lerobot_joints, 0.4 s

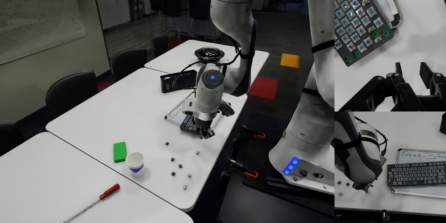R joints 1 25 -12 -149 -110 171 40, 345 -41 87, 12 -25 -96, -85 48 -23, 34. Camera 154 567 689, 41 -68 -60, -87 -50 -2
{"j1.pos": 1.4, "j2.pos": 25.0, "j3.pos": -11.8, "j4.pos": -148.9, "j5.pos": -110.3, "j6.pos": 170.9, "j7.pos": 39.8, "grip.pos": 39}

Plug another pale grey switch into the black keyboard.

{"j1.pos": -28.0, "j2.pos": 28.2, "j3.pos": 10.8, "j4.pos": -145.6, "j5.pos": -143.4, "j6.pos": 175.9, "j7.pos": 75.8, "grip.pos": 38}
